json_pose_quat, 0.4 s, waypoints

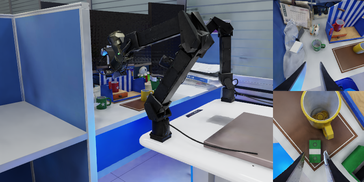R 275 -75 29, 28 32 -91, 77 -64 0, 41. L 306 264 175, 74 -21 -64, -27 -96 -1, 29. Camera -442 910 365, 65 -71 -25, -74 -68 0
{"right": {"position": [0.275, -0.075, 0.029], "rotation": [0.090, -0.884, -0.413, -0.198], "gripper": 0.041}, "left": {"position": [0.306, 0.264, 0.175], "rotation": [0.056, 0.898, -0.126, 0.419], "gripper": 0.029}}

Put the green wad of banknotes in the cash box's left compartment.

{"right": {"position": [0.277, -0.073, 0.019], "rotation": [0.089, -0.885, -0.412, -0.196], "gripper": 0.042}, "left": {"rotation": [0.057, 0.897, -0.126, 0.419], "gripper": 0.030}}
